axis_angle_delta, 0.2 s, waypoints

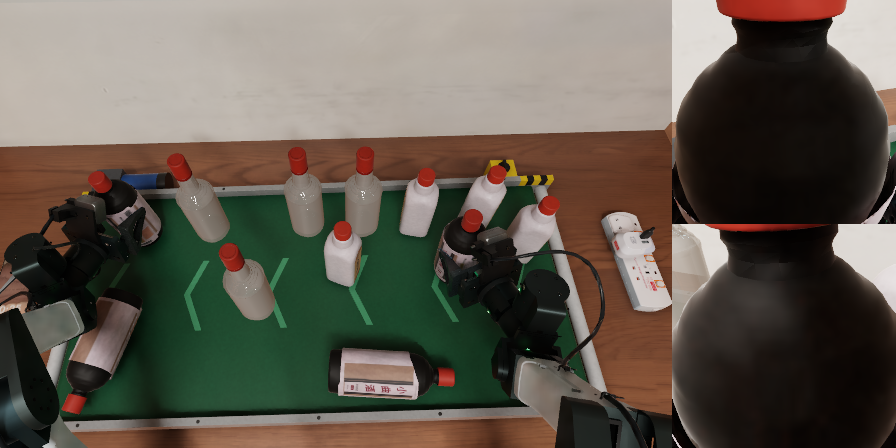R 408 -244 140, 90 34 -27, 36 -93 2, 75. L 501 370 142, 94 -28 -18, -29 -96 0, 75. Camera 78 -37 843, 48 1 -88, -1 -100 -2

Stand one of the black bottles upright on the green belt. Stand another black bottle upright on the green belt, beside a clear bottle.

right position: 0.0 -0.1 -0.1; rotation: 0.39 0.72 0.58 1.8; gripper: 4.0
left position: 0.0 0.0 0.0; gripper: 4.0
